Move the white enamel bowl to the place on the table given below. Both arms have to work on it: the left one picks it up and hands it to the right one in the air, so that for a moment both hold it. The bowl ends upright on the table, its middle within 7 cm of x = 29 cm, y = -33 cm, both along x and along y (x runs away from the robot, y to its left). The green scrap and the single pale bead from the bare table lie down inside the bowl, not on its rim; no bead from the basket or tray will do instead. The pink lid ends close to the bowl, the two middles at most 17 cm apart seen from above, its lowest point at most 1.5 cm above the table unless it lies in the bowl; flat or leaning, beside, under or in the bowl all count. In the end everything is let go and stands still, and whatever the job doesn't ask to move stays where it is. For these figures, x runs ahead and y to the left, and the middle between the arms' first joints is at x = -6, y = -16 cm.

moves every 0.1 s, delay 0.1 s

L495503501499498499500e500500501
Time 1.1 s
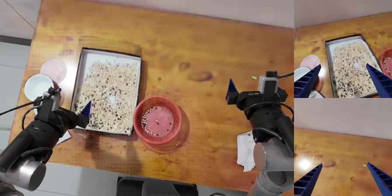C580 R579697299496556583600499505104e578695192 L444701285530558576593500463103e413674171

L482510505496493495500e499501503
L465520509493485491500e499502506
L449529510491478487500e498503508
L438535508489474484500e498503510
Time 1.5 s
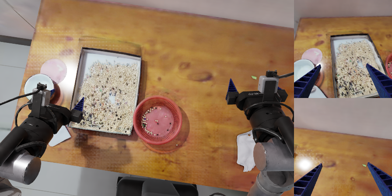C580 R579697299496556583600499505104e578695192 L434707287524561575597488479103e412675172

L432539505488471482500e497503513
L431540501489469482500e497503513
L435540496490469482500e498503512
L442536492491471482500e498503512
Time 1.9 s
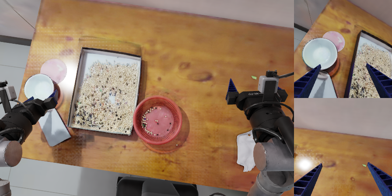C580 R579697299496556583600499505104e578695192 L407723289510569571590463524103e412676177

L451531490493474484500e498502511
L463524490495480489500e499501508
L479514494497488494500e499501505
L492504499499495497500e499500503
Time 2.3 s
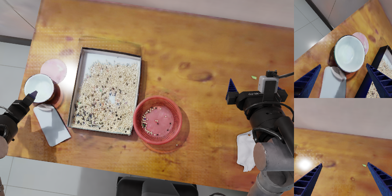C580 R579697299496556583600499505104e578695192 L390735286501575566569452554103e411677180

L497500501
hold
hold
hold
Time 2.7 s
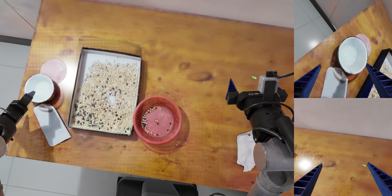C580 R579697299496556583600499505104e578695192 L389736286501576565566451557103e411677181

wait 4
L498505503500501500460
L497511507500501501460
L497516508500500500460
L497517508500500500460
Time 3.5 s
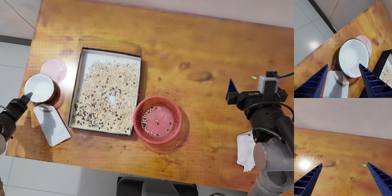C580 R579697299496556583600499505104e578695192 L387738288500575566567451556065e411677183

L498517508500500500471
L498516508500500500487
L499512505
L500508503
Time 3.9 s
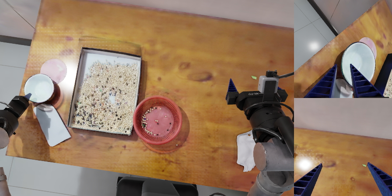C580 R579697299496556583600499505104e578695192 L386743291500575566567451556031e411679188

L501504501500500499469
L502503500500500499469
L501502500499500500483
hold
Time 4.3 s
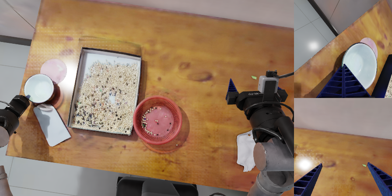C580 R579697299496556583600499505104e578695192 L386745292500575566567451556002e412679189

L501502499
L501502499
L505489499500501500499
L508477499500502500499
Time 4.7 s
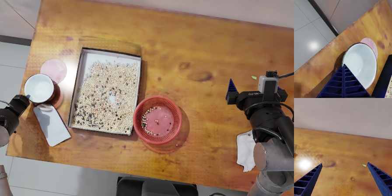C580 R579697299496556583600499505104e578695192 L386744292501576565567451556002e411679189

L523468503501506501499
L538467505501510501499
L547468505500512500499
L547469505500512500499
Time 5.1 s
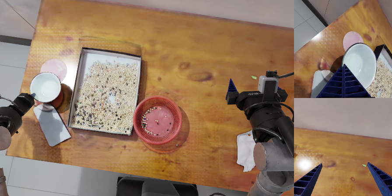C580 R579697299496556583600499505104e578695192 L398733292507576565572451549002e410677186

L547469505501513500499
L547470504501512500499
L547470504501512500499
L548470505501513501499
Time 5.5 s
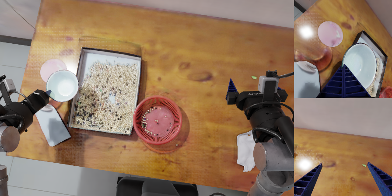C580 R579697299496556583600499505104e578695192 L417721293518576563579451536002e408675187

L548469505501512501499
L548469505500512500499
L548469505500512500499
L548469505501512500499
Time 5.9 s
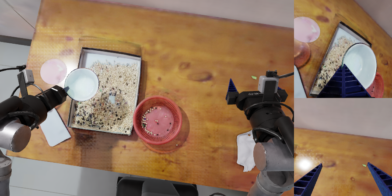C580 R579697299496556583600499505104e578695192 L436710294528576558584451523002e405673193

L549470504501513500499
L548470505501513500499
L528481504501507500499
L509492502
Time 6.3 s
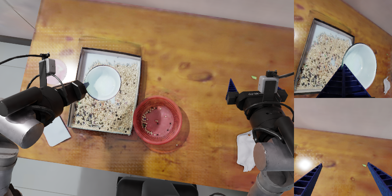C580 R579697299496556583600499505104e578695192 L454699295538576553587451508002e404670204

hold
hold
hold
R495499502500499501500e500500502
R482497507500498505500e500499508
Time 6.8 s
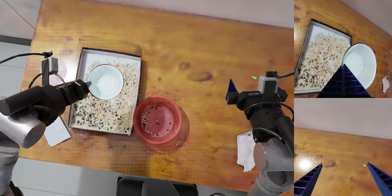C580 R579697299496556583600499505104e578695193 L456698295538576553587451508002e404670206

R463494512500496509500e499498516
R446491516499493513500e499496524
R431489517497491515500e498494531
R421486514496490516500e497491536
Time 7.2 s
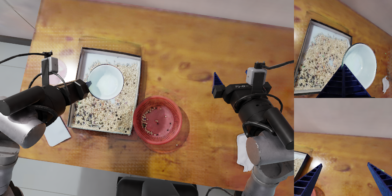C580 R562694304482555582598515512104e578694200 L456698295538576553587451508002e404670206

R413485508494489516500e496488538
R411485501491489515500e495485541
R412487493489489512500e493481543
R418491486487490509500e492478542
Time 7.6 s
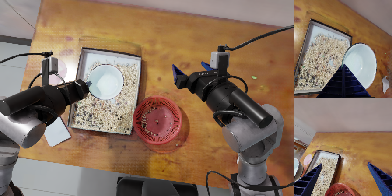C580 R526688308457555572589540522104e576689216 L456698295538576553587451508002e404670206

R426496481486491506500e491475540
R437500478486493502500e490473537
R449504477486496499500e490472534
R460507479487499496500e490472530
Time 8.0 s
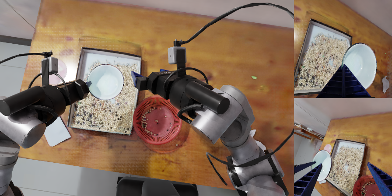C580 R497687300445564554582553521104e573679231 L456698295538576553587451508002e404670206

R471509483489501495500e491473526
R480509486491502495500e492476520
R488509490493502495500e494480515
R493507494495502495500e495485511
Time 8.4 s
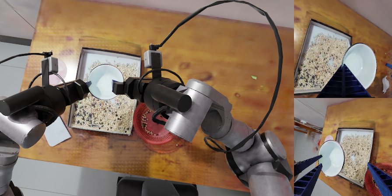C580 R485690293449574544585552511104e570669241 L456698295538576553587451508002e404670206

R498505497498502496500e497491507
R500502499e499497502
hold
hold
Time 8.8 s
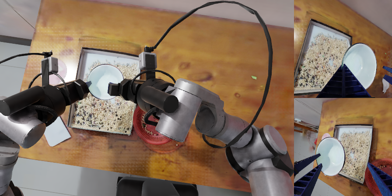C580 R483692292453577542587549507104e569666244 L456698295538576553587451508002e404670206

hold
hold
R496505504500500501460
R493510506500500501460
R493512505500500500460e504493505
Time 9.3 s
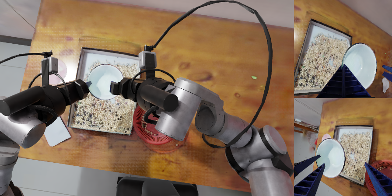C580 R483693293453577543587549507082e569666244 L456698295538576553587451508002e404670206

R495507502500499500460e507489507
R498505504500499500468
R497506503500500500484
R497506503
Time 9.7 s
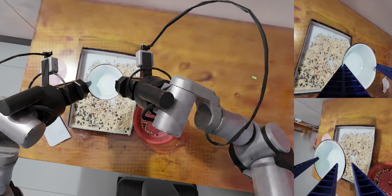C580 R481696295452577542586550508031e570663245 L456698295538576553587451508002e404670206

R495505502e504491505
R496505502e505489506
R498505504
R497505502
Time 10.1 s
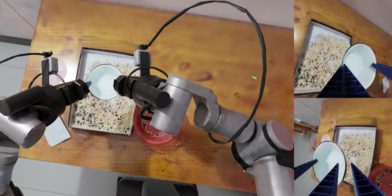C580 R480698296452577543587550508029e571661246 L456698295538576553587451508002e404670206

R498503501500500501471
R498501500500500501471e503497502
R500501499500500500484e503496502
hold
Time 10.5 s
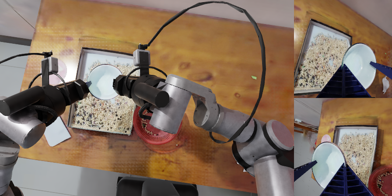C580 R479698297452576543586550508002e571661247 L456698295538576553587451508002e404670206

hold
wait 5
L499501500500500500525
L499501500500500500525
L500501499500500500518
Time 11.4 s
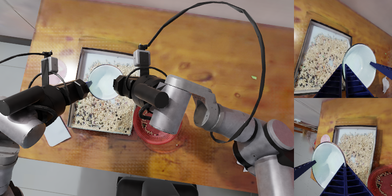C580 R479699296452577543587549508002e571660247 L455698295538576553587451508024e404670206

hold
hold
hold
hold
L495488492500500500540
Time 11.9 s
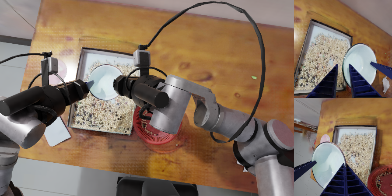C580 R479699296452577543587549508002e571660247 L455698295538576553587451508026e403669205

L489477484500500500540
L483467477500500501540
L480462472500500501540
L487475484501500501533
